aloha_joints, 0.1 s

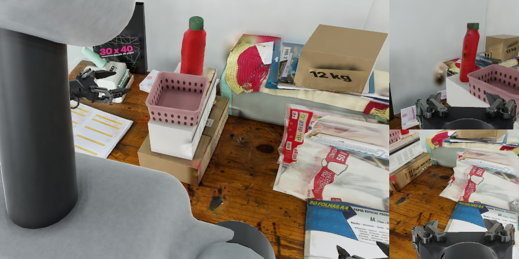R joints 83 -73 -87 116 3 -30 -78, 298 -452 186, 74 31 -60, 38 -92 -1, 89. L joints 56 -46 -27 -105 -35 26 28, 567 201 280, 76 -60 -25, -62 -79 1, 88. Camera -185 -226 969, 66 19 -72, 28 -96 0
[0.985, -0.801, -0.470, -1.840, -0.617, 0.459, 0.490, 0.99, 1.450, -1.279, -1.511, 2.022, 0.060, -0.524, -1.368, 1.00]

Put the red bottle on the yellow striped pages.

[0.748, -0.894, -0.309, -1.712, -0.567, 0.460, 0.510, 0.95, 1.450, -1.279, -1.511, 2.022, 0.060, -0.524, -1.368, 1.00]
